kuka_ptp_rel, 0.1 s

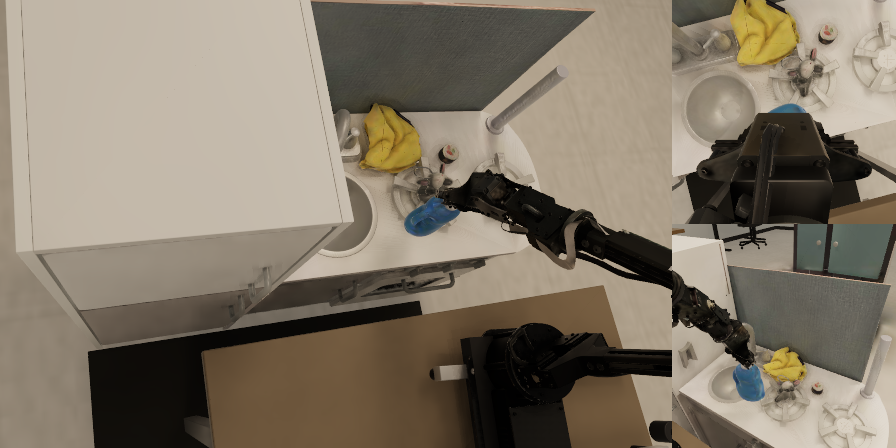R joints 24 -7 53 -24 26 52, 238 69 191, 37 -6 -93, -14 -99 1, 24. Camera -9 498 850, 28 -33 -90, -8 -94 32

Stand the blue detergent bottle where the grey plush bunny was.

PTP_REL {A1 3.20, A2 1.62, A3 1.69, A4 -5.52, A5 -1.31, A6 9.35}
GRIP(0.0)
